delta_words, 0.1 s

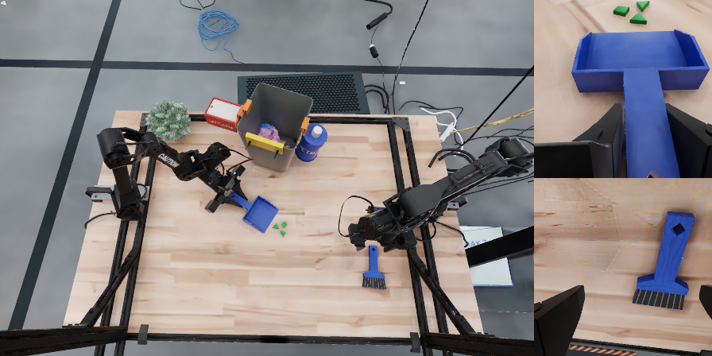R 309 938 182, -12 95 -30, 99 11 -3, 79. L -81 1014 351, 71 54 -45, -53 0 -85, 24. Camera 1031, 0 92 40, 100 0 0

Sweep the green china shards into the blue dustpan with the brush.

R right 21 down 14 near 2 tipaway 1 cw 3 tipright 4 open 1 L right 0 tipaway 0 close 24
